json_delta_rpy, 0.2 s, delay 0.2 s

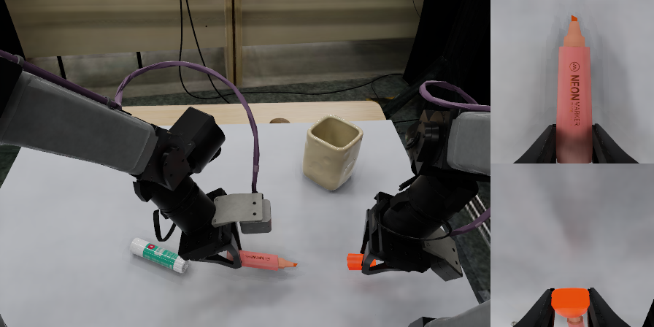R 189 -215 63, 5 29 -96, -98 22 1, 22. L 217 -20 45, -11 -51 -85, -99 5 10, 23. Camera -126 -25 578, 71 -3 -70, -4 -100 0

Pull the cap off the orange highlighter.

{"right": {"position": {"x": 0.3, "y": 2.2, "z": -12.5}, "rotation": {"roll": 5.7, "pitch": -1.1, "yaw": 0.9}, "grip": 0.00}, "left": {"position": {"x": 2.5, "y": -8.4, "z": -5.4}, "rotation": {"roll": -6.1, "pitch": -1.8, "yaw": -2.7}, "grip": 0.00}}
